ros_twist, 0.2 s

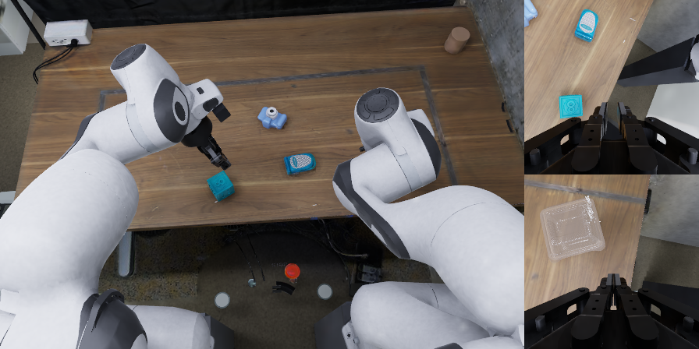R 344 -296 209, 7 -34 -94, -98 -18 -1, 1. L 369 99 256, -17 -36 -92, -86 -40 31, 13. Camera -40 21 1085, 40 -1 -91, -7 -100 -2

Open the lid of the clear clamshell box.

right_twist: {linear: {x: 0.008, y: -0.029, z: -0.061}, angular: {x: -0.23, y: -0.04, z: 0.13}}
right_gripper: {position: 0.000}
left_twist: {linear: {x: 0.036, y: -0.124, z: -0.038}, angular: {x: -0.24, y: 0.20, z: 0.35}}
left_gripper: {position: 0.013}
